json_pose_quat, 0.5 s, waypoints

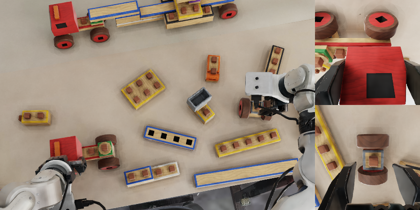R 333 -258 73, 4 26 -97, 98 -18 -1, 46. L 231 201 98, 40 -1 -91, -3 100 -3, 64. Camera 70 17 929, 31 -3 -95, -10 -100 0
{"right": {"position": [0.333, -0.258, 0.073], "rotation": [0.088, -0.763, -0.633, -0.097], "gripper": 0.046}, "left": {"position": [0.231, 0.201, 0.098], "rotation": [0.207, -0.018, 0.978, -0.009], "gripper": 0.064}}

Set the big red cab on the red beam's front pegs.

{"right": {"gripper": 0.047}, "left": {"position": [0.231, 0.200, 0.093], "rotation": [0.207, -0.017, 0.978, -0.010], "gripper": 0.023}}
